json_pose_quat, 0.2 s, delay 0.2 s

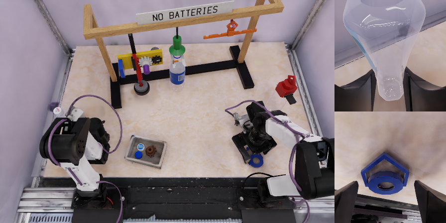R 163 -292 22, 0 0 -100, 43 -90 0, 82. L 279 447 80, 49 87 -7, 87 -49 -1, 35. Camera -157 16 960, 49 4 -87, 1 -100 -4
{"right": {"position": [0.163, -0.292, 0.022], "rotation": [0.001, -0.976, -0.218, -0.001], "gripper": 0.082}, "left": {"position": [0.279, 0.447, 0.080], "rotation": [0.348, -0.632, -0.367, -0.587], "gripper": 0.035}}

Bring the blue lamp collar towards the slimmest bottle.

{"right": {"position": [0.155, -0.293, 0.015], "rotation": [0.002, -0.976, -0.217, 0.003]}, "left": {"gripper": 0.000}}
